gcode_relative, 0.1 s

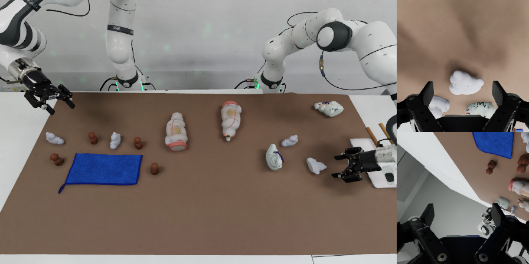R 481 -510 261, 58 69 -45, -80 34 -50, 84. L 609 539 56, -27 -48 -83, 89 -45 -2, 85. Camera 1036 -40 875, -59 2 -80, 1 100 2

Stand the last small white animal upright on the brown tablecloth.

T1 G91 G1 X0.0 Y0.0 Z0.0 A0.0 B0.0 C0.0 S84.8
T2 G91 G1 X0.1 Y0.3 Z-0.7 A-0.3 B0.2 C0.0 S84.8
